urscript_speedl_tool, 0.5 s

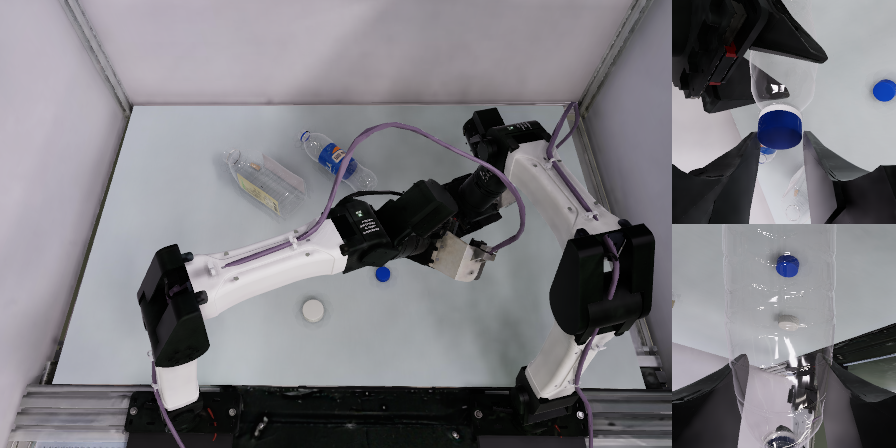R 163 797 472, -34 94 1, 46 18 -87, 52. L 126 736 442, 52 72 47, -29 66 -69, 29. Camera 959, -1 86 52, 100 2 0

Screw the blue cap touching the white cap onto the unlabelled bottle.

speedl(in_tool([-0.001, 0.000, -0.002, 0.00, -0.02, 0.00]), a=5) # right
rq_move(225) # right
speedl(in_tool([-0.002, 0.001, -0.018, -0.01, 0.03, 0.39]), a=5) # left
rq_move(190) # left
